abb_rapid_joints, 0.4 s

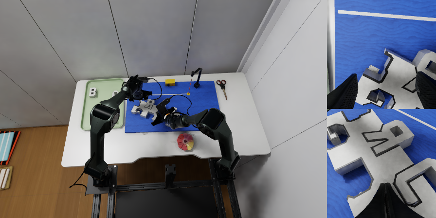R joints 47 119 -53 31 -18 -22, 342 19 52, 59 44 -68, 60 -80 -1, 0. L joints -25 123 -94 9 55 -36, 429 128 92, 20 4 -98, 9 -100 -2, 63. Camera -169 14 1057, 47 -3 -88, -6 -100 0
T_ROB_R: MoveAbsJ [47.1,119.4,-53.1,31.3,-18.2,-22.2], vmax, fine, tool0;
T_ROB_R: g_MoveTo 0.0;
T_ROB_L: MoveAbsJ [-25.4,123.0,-93.9,9.2,55.5,-35.7], vmax, fine, tool0;
T_ROB_L: g_MoveTo 62.9;

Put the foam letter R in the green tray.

T_ROB_R: MoveAbsJ [47.1,121.1,-51.8,31.7,-16.4,-22.4], vmax, fine, tool0;
T_ROB_L: MoveAbsJ [-28.6,126.8,-99.5,6.0,55.1,-21.7], vmax, fine, tool0;
T_ROB_L: g_MoveTo 63.7;
